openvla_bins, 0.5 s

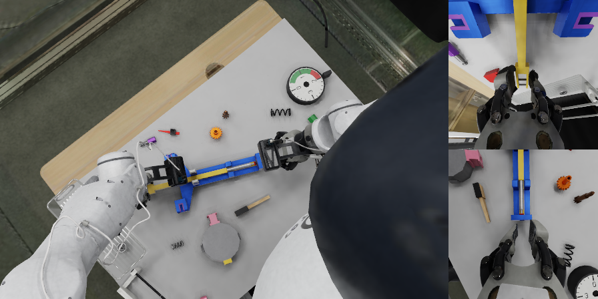R 109 20 1046, -65 29 70, -23 -96 17, 23. L -205 105 1048, 1 18 98, 24 95 -18, 25. Camera 1082, 0 -18 -98

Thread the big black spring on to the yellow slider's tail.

128 128 128 128 128 128 49 139 125 129 128 128 128 0
